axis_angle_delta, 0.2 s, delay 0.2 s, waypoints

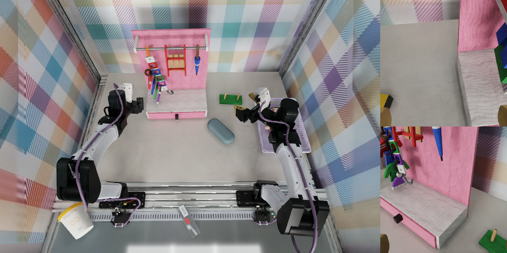R 324 -218 301, 76 63 -18, 64 -77 0, 81. L 419 273 208, 87 -1 -49, -5 -100 -6, 74. Camera -161 1 954, 50 0 -87, -1 -100 -1

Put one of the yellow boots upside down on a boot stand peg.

right position: 0.0 0.0 0.0; rotation: 0.64 -0.27 -0.72 0.4; gripper: 8.2
left position: 0.4 4.1 -3.1; rotation: -0.17 -0.13 -0.98 2.9; gripper: 7.4
